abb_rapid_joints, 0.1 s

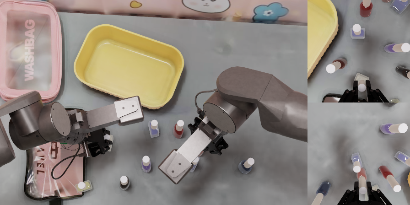R joints 100 26 -121 -101 20 14 60, 340 -58 75, -8 7 -99, 63 77 0, 16. L joints -55 64 76 -122 -40 60 -28, 334 156 56, 12 -32 -94, -94 -35 0, 16. Camera 147 30 966, 30 3 -95, 10 -99 0
T_ROB_R: MoveAbsJ [100.5,26.3,-120.7,-101.2,19.6,13.7,60.1], vmax, fine, tool0;
T_ROB_R: g_MoveTo 15.8;
T_ROB_L: MoveAbsJ [-54.7,64.0,76.0,-121.7,-40.4,59.8,-28.0], vmax, fine, tool0;
T_ROB_L: g_MoveTo 15.6;

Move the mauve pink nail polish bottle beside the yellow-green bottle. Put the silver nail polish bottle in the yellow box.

T_ROB_R: MoveAbsJ [102.9,26.6,-120.8,-102.0,21.7,13.8,60.8], vmax, fine, tool0;
T_ROB_R: g_MoveTo 5.0;
T_ROB_L: MoveAbsJ [-54.7,64.0,76.0,-121.7,-40.4,59.7,-27.9], vmax, fine, tool0;
T_ROB_L: g_MoveTo 4.2;
